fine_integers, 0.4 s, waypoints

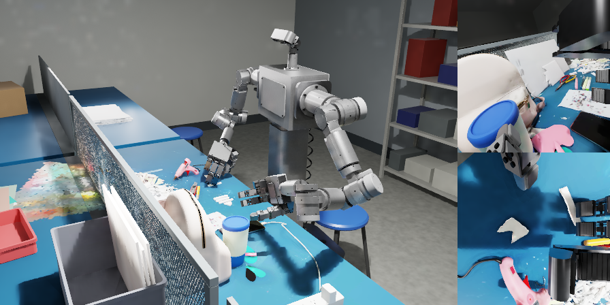R 294 -153 31, 6 -23 -97, -88 -47 6, 73, tips -59 -52 145, -80 -135 144, -57 -155 142, -5 -90 64. L 374 426 168, 94 2 -34, 2 -100 1, 129, tips -62 47 147, -95 192 126, -74 219 119, -11 105 32. Camera 904 1675 855, -32 -88 -34, -94 34 0
29361,-15329,3076,25464,-15173,2476,7279,-5923,-5160,14518,-7972,-13450,14428,-5652,-15486,14244,-543,-8993,6417,37384,42553,16752,-25679,-331,-17946,12900,-6171,4702,14663,-9481,19191,12616,-7352,21850,11915,-1106,10481,3236

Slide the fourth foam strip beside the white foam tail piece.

28673,-17207,3076,25389,-15192,2482,7467,-5899,-5210,14490,-7966,-13440,14423,-5581,-15359,14215,-548,-8983,6380,37365,42593,16730,-25684,-311,-17927,12900,-6171,4702,14663,-9481,19192,12616,-7354,21854,11913,-1106,10481,3236
